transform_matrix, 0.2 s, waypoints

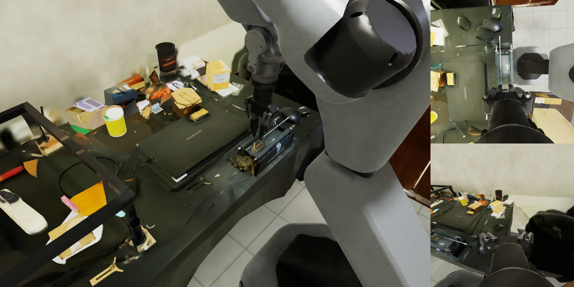R 304 -324 163, 80 22 -56, 25 -97 -1, 90. L 240 43 112, -1 1 -100, -100 1 1, 21. Camera -128 607 703, 50 -53 -68, -73 -69 0
right matrix: 0.545 0.253 0.799 0.304 0.132 -0.967 0.217 -0.324 0.828 -0.013 -0.560 0.163; gripper: 0.090
left matrix: -0.010 -1.000 -0.008 0.240 -1.000 0.009 0.007 0.043 -0.007 0.008 -1.000 0.112; gripper: 0.021

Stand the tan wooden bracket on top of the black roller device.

left matrix: -0.014 -1.000 -0.002 0.280 -1.000 0.014 -0.001 0.076 0.001 0.002 -1.000 0.147; gripper: 0.045
